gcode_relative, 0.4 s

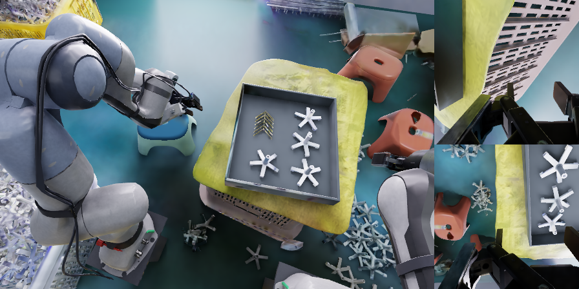R 366 -347 723, 39 1 -92, -5 100 -1, 74. L 513 275 424, 32 -54 -78, -33 70 -63, 52. Camera 6 3 1322, 40 13 -91, 35 -94 1

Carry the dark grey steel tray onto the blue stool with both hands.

T1 G91 G1 X21.4 Y10.0 Z-65.1 A-0.3 B7.4 C1.9 S58.0
T2 G91 G1 X25.1 Y-51.8 Z40.2 A12.7 B3.1 C-7.7 S48.5
